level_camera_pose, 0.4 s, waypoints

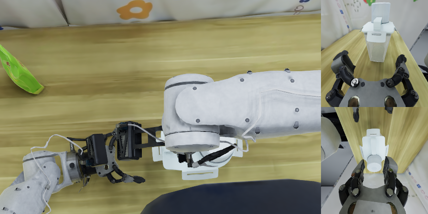R 42 765 108, -2 100 -1, -4 0 100, 55. L -47 923 98, 98 1 22, 22 0 -98, 120. Camera 1033, 0 97 22, 100 0 0
R510691277498600499496500600055 L488731274598501522522500402120

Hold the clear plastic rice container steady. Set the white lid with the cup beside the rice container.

R510692277500600500494500600055 L489732274598500520520500402120
